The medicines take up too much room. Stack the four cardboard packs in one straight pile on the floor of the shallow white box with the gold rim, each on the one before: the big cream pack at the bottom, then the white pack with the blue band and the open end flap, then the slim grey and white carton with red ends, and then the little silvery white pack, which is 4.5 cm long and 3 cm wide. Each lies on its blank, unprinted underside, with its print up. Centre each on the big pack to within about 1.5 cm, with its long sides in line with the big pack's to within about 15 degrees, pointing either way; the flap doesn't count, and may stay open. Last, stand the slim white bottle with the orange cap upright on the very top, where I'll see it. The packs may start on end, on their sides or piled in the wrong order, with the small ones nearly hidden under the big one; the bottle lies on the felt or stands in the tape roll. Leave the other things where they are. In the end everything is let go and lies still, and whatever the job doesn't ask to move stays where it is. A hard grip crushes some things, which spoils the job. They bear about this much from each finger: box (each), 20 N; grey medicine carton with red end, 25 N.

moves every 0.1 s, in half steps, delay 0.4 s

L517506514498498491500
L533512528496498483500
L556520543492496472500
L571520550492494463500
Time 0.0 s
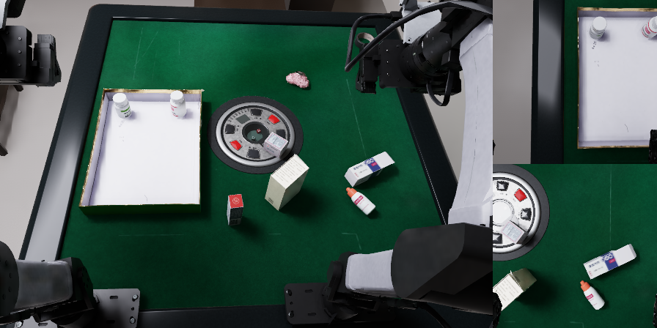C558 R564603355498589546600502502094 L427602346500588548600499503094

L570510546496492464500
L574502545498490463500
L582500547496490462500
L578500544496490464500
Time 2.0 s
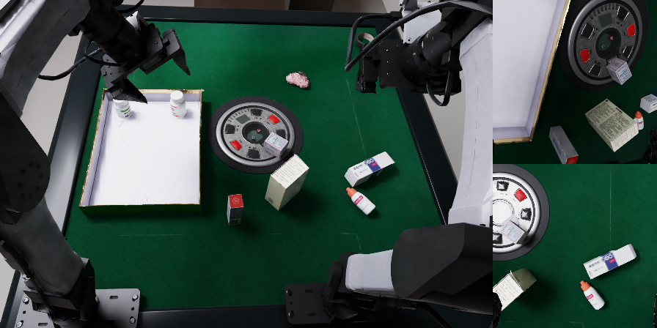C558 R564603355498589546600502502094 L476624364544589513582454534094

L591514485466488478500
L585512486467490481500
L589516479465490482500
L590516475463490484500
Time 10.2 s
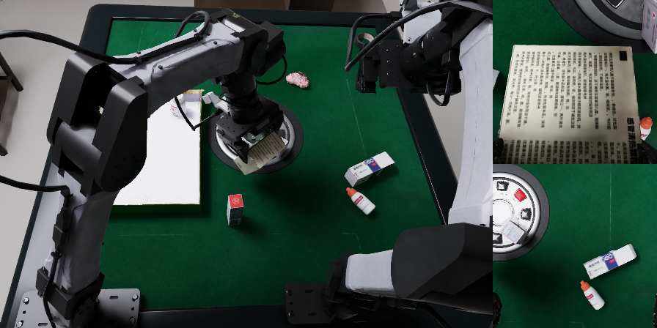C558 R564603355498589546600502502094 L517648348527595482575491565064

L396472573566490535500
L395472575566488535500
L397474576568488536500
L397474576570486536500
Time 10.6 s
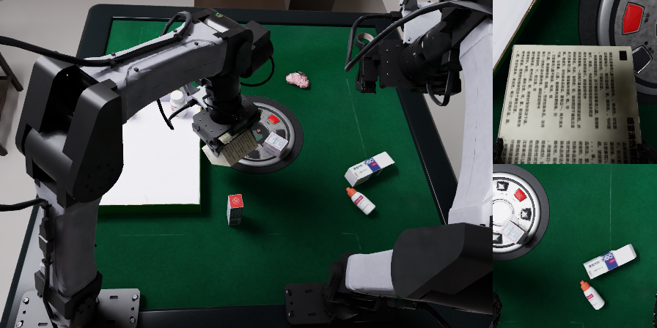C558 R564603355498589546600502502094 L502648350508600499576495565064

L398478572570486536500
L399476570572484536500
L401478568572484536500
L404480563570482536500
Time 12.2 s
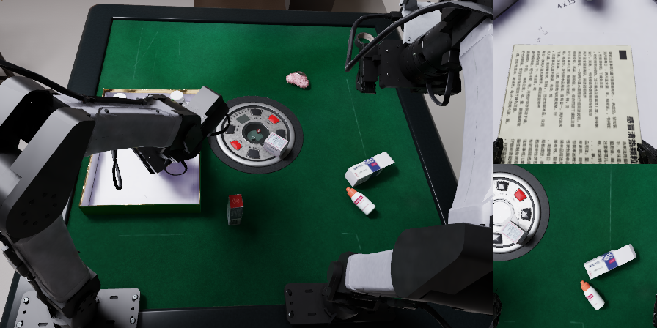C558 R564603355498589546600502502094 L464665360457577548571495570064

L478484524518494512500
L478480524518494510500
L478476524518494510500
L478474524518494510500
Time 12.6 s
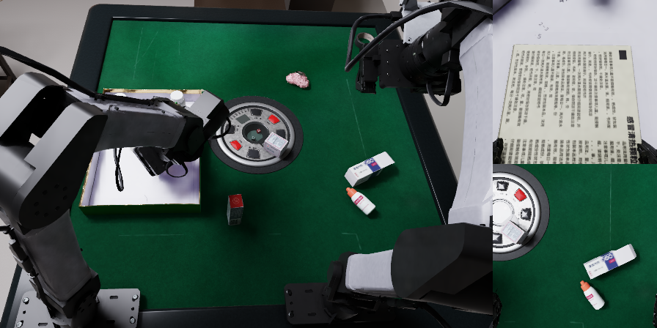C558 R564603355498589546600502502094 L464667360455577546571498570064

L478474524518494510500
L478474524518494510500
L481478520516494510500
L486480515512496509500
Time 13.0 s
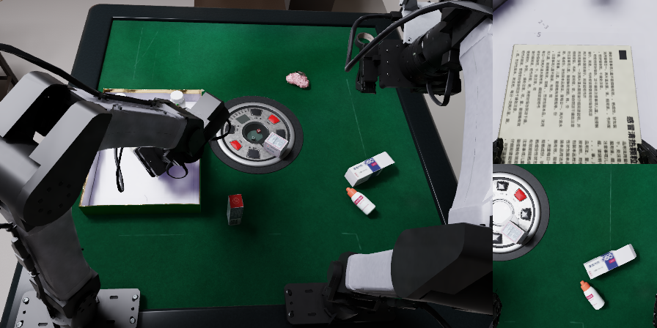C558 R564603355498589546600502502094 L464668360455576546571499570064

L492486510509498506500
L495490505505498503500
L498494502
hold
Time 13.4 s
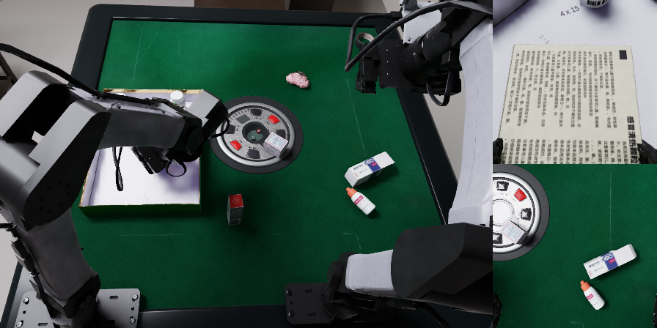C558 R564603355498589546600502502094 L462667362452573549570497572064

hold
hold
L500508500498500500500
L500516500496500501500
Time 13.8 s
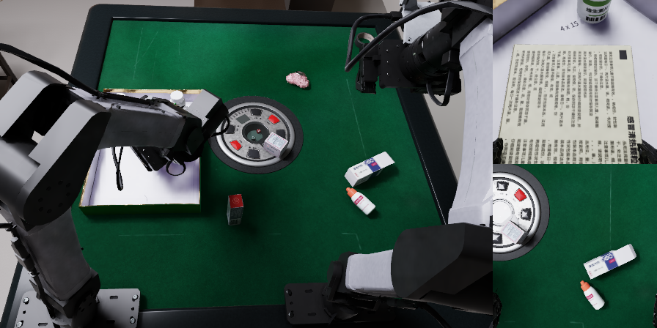C558 R564603355498589546600502502094 L461665363450570551569497572064

L502522500495500503500
L502526498493500503500
L502526498493500505500
L504522501493500503500
L504518501
L505514503
L505510505498500500530
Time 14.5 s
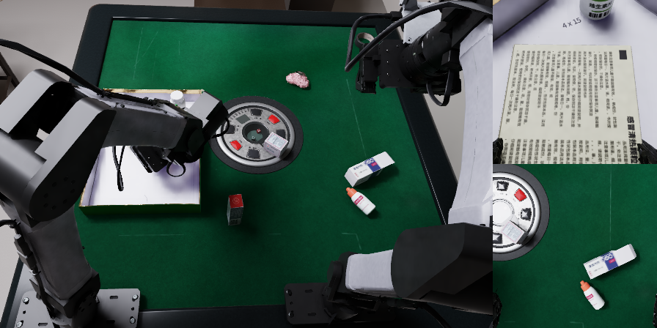C558 R564603355498589546600502502094 L460667362449570550569499572064

L505508505498500500530
L505508503498500500517
L505508503
L505508503
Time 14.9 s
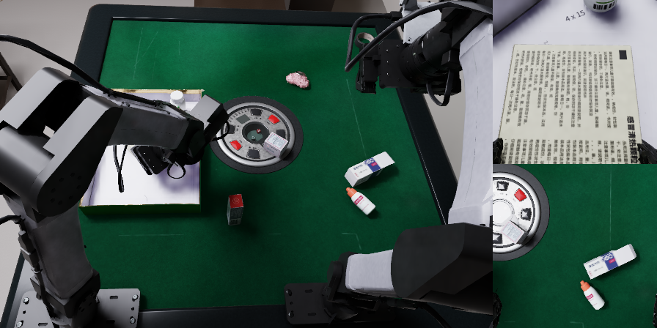C558 R564603355498589546600502502094 L460669362448571548569501572071

L505506503
R505514505500510502464 L512484501503502495500
R510528510499518504464 L519464496510506492500
R519550516498532508481 L519436488511510488500
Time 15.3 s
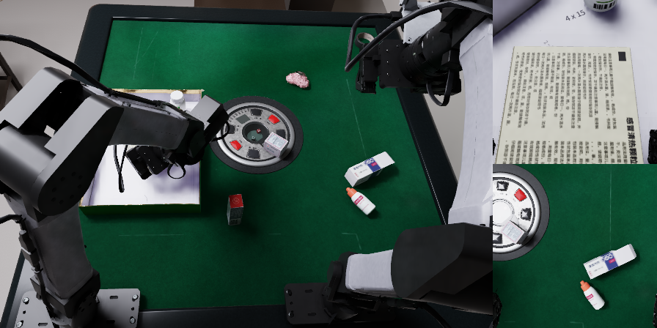C558 R564603355498589546600502502094 L460670362448571548569502572093

R523558524502542509500 L515408479514512485500
R522538521505536505500 L511422476509512488500
R524530522510538502500 L492434463493514494500
R526528522512540503500 L473448455478516499500
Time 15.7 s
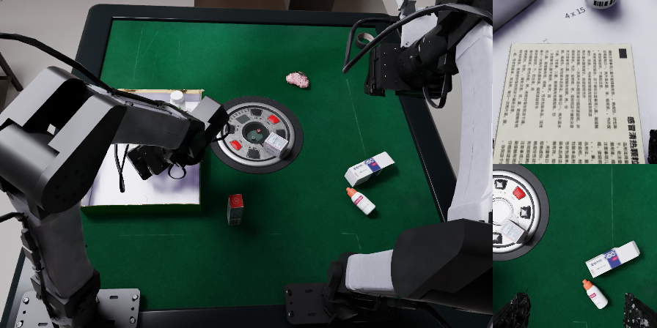C558 R564607355497590543600504498059 L460669362448570549569501572093

R525532518510538502500 L467452454473516500500
R526530514510540502500 L460438456472518498500
R526528514512542501500 L460432460470520497500
R526530512512540501500 L463432463470520495500
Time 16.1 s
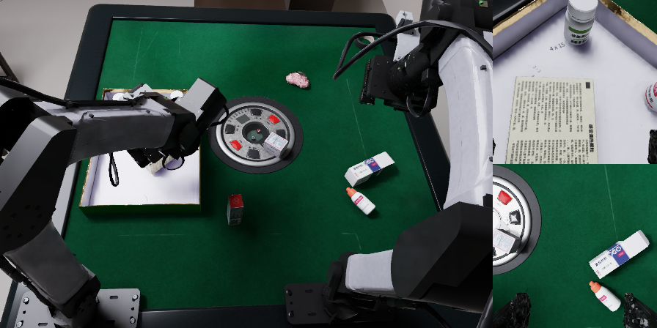C558 R567617358500591541598508482059 L462656363455569557571489569093

R525534508512542501500 L464428459470522495500
R525532508514542501500 L465430453468526495500
R523526507514540501500 L469436454471526494500
R525530506516542500500 L470434450471528492500
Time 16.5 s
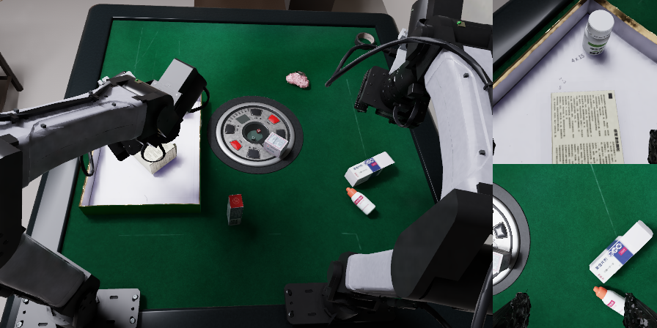C558 R570626359505592538593510465059 L455646360457573553574496567093

R526534504516546500500 L472430449471532492500
R524528501516540500500 L482442453474530490500
R525530499516544500500 L482438453476532489500
R527536500518548500500 L483436449476536489500
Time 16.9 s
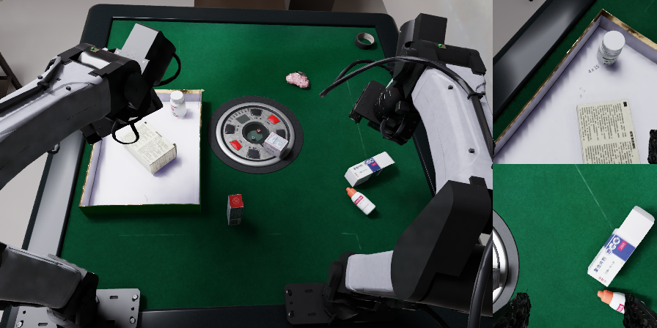C558 R572635359509593537585512449059 L448635358461579548579501562093

R523524499517540498500 L490448455480530489500
R523530497517540498500 L494444454484534488500
R526534495517544498500 L494444452485538486500
R526552492509542498500 L488436454487540485500
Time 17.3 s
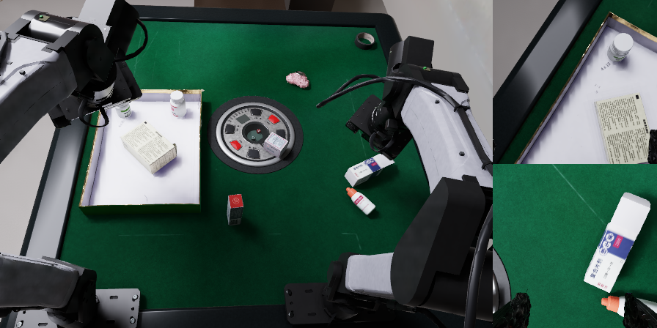C558 R575644358514592536573515434059 L441625355467584543584505554094

R526554495502538498500 L491434457491542484500
R522536503503528497500 L507454461493538486500
R520522504501520496500 L511462461495540487500
R516506503503512495500 L512464466497540485500
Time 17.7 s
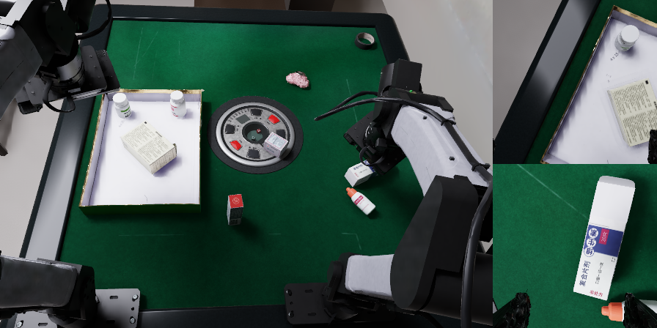C558 R577653355519592534559517421059 L436616352473588540589507544094

R514498503503508495500 L511464470501534486500
R512500501501506494500 L513464476505534487500
R511500496499506494500 L517470477505536487500
R511502496499506494500 L515470479507532487500
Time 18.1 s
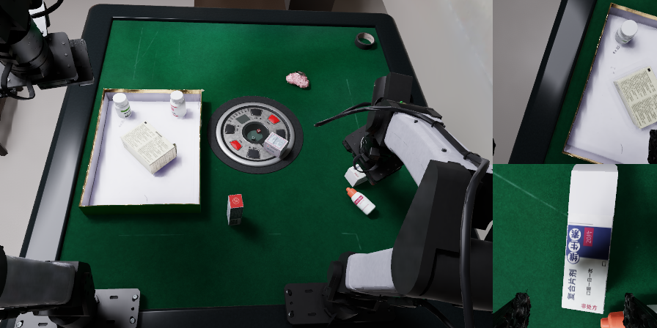C558 R578659354521592532550518415059 L431609349480590540594506533094

R509502496499504496500 L518472482509530488500
R507502495 L521474486508530490500
R503502497 L519474488510530490500
L516474491514530491500
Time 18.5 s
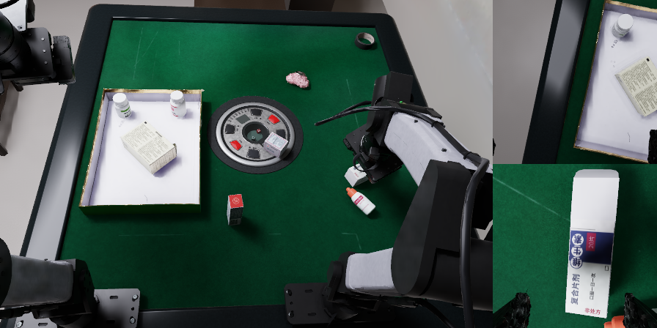C558 R579659355523592533549519415059 L428606348486590541597505523094

L516476491514528491500
L522478493514524491500
L528478496512520490500
L529478496512516490500
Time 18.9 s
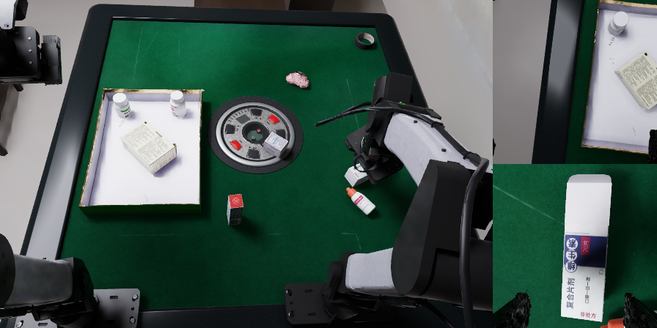C558 R580659355524591532548518414059 L425605347490590542599504514094

L529478496512514490500
L528480496512512490500
L526480495512510490500
L524482495510508490500
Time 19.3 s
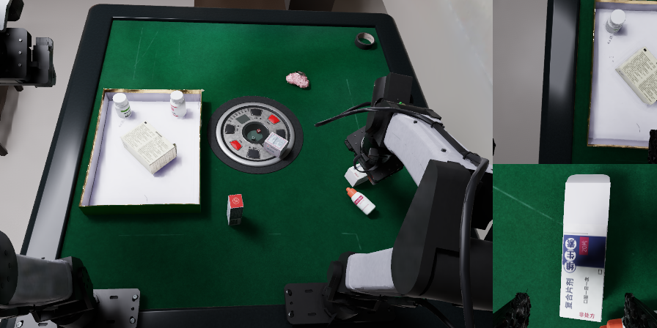C558 R580659354525591532548517414059 L424605347493590543600503508094

L517488498508506493500
L510496502503504495500
L505500503
hold
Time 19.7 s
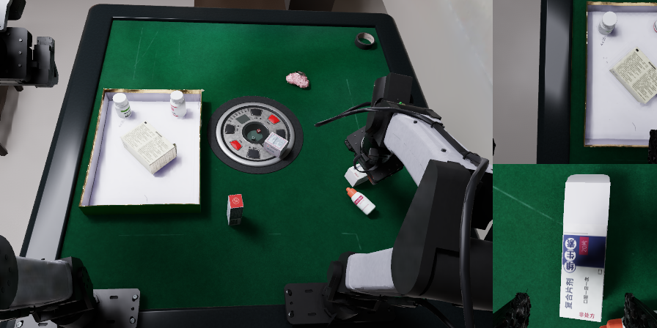C558 R580659354525591532548517414059 L426603347497589546600501505094

hold
hold
hold
hold
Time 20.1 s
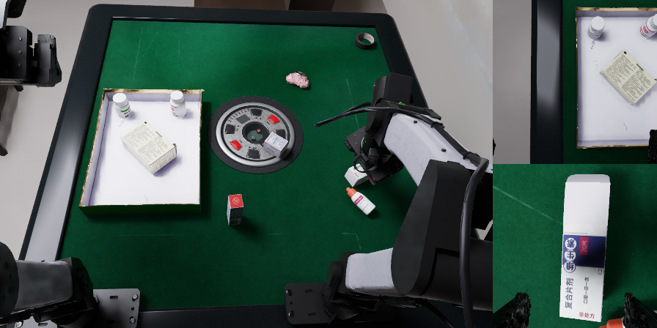C558 R580659354525591532548517414059 L428602346500588548600498503094

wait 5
R505514505494502501500
R508528508487504503500
R512540511483504504500
R515534518483506504500
R515522524489506502495
R514516528491504502495
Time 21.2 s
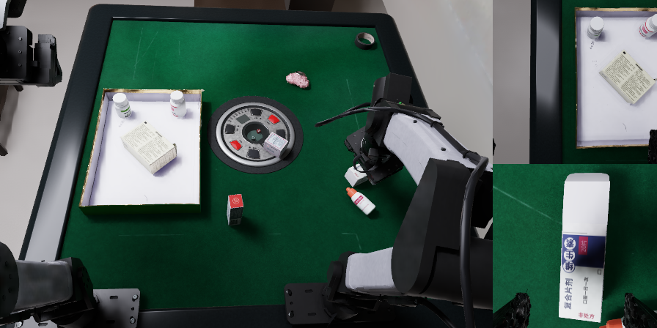C558 R580661354524592530548516414059 L428602346500588548600498503094

R512516519493504503495
R512512519493504503495
R511506517498504502495
R508500518500502500495
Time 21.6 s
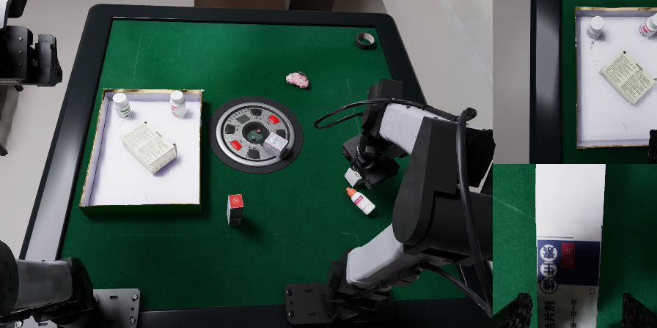C558 R581670354522596518546506412056 L428602346501588548600498503094

R507494516502502500495
R507492516502502500495
R507492516502502500495
R507490516502502500495
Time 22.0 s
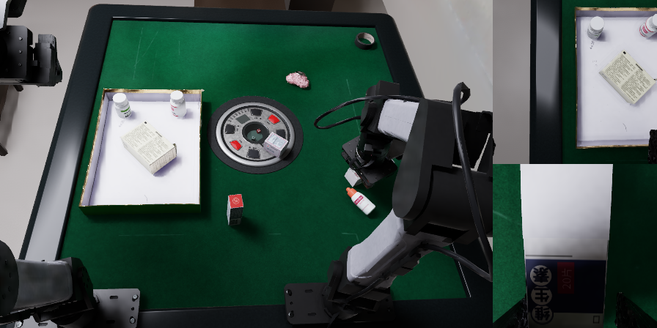C558 R582674354521597512545502411049 L428602346501588548600498503094

R507490516502502500495
R506492511502502500495
R502496502500502500495
R498500498498502502495
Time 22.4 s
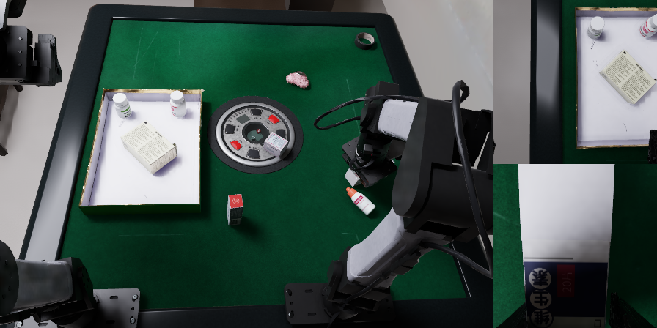C558 R582674354521597512545501411042 L428602346500588548600498503094

R498500498498500502495
R498500500500500502495
R499500496498500502495
R499500496498500502495
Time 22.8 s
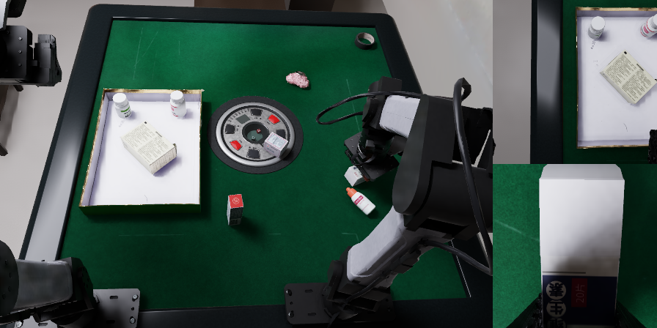C558 R583673357522597514545503411035 L428602346500588548600498503094

R499500496498500500495
R497500497498500500495
R498502498500500500495
R498500498500500500495
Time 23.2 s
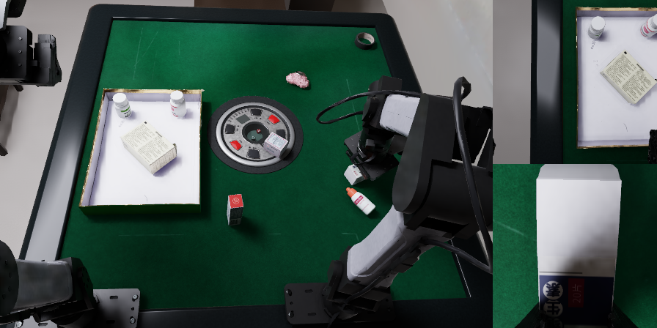C558 R583673357522597514544503410029 L428602346500588548600498503094

R498482502506498499508
R495464503513498497500
R485446513519490496500
R476428525524482495500
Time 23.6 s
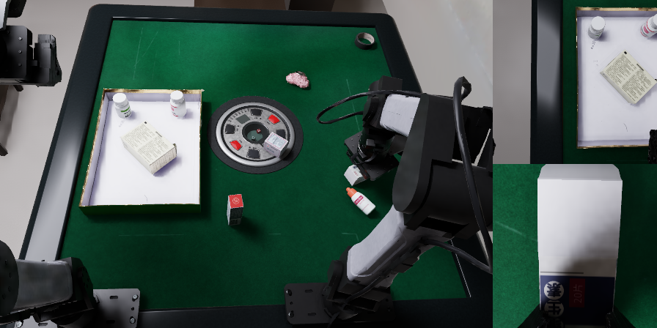C558 R583673357522597514544503410027 L428602346500588548600498503094

R456436540519470496500
R439450552511458496500
R451464546507464497500
R446470548502460498500
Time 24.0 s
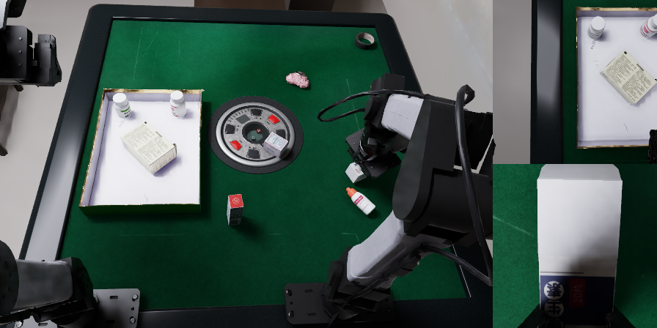C558 R583669358522596518545506411027 L428602346500588548600498503094

R441480544498458498500
R445488537497462497500
R436488537498458498500
R432486538498456498500
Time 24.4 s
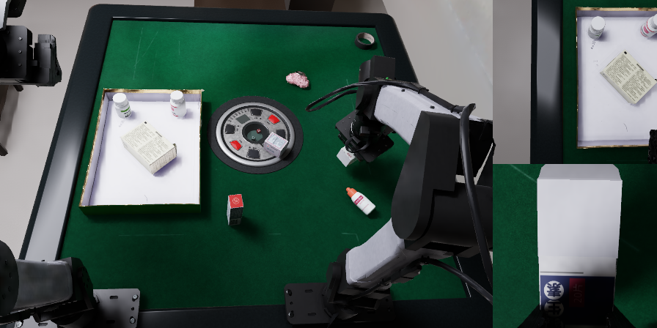C558 R575661364520594527557511419027 L428602346500588548600498503094

R439486536498460498500
R430486538498458498500
R427486535498456498500
R434488528498460498500
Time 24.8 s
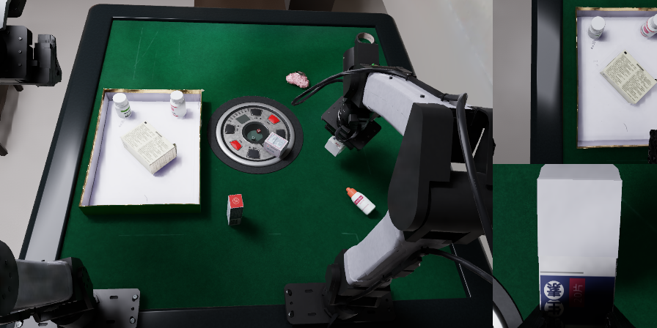C558 R567659370516594529570510430027 L428602346500588548600498503094

R428488527498458498500
R423488526498456498500
R429490523498460498500
R421490522500458498500
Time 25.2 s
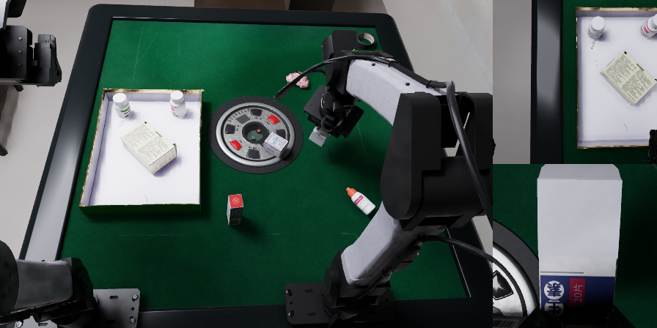C558 R556657376511595530582509444027 L428602346500588548600498503094

R420488521498456498500
R426490519500460498500
R418490517500458498500
R416492510500456498500
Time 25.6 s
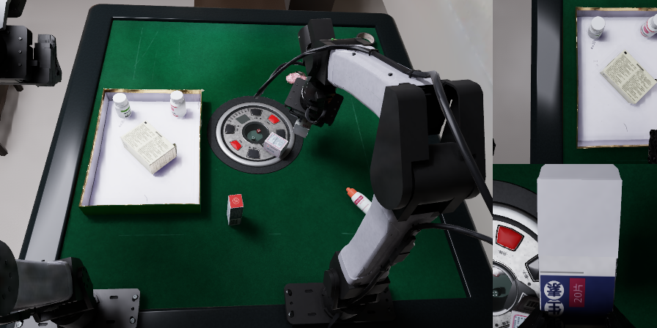C558 R545655379506595531591508459027 L428602346500588548600498503094

R422492511500458498500
R416492508500456498500
R413492505500456498500
R420494503500460498500
